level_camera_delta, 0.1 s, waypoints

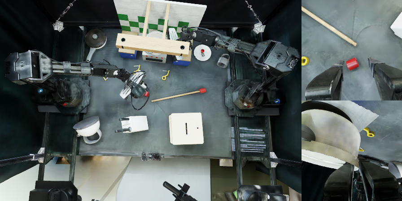R 37 886 412, -67 75 1, 26 24 -94, 4. L -45 927 204, 53 80 -29, -64 15 -76, 36. Camera 1029, -1 98 18, 100 1 0

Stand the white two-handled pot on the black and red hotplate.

R499505509502501500496 L484522540503465496501
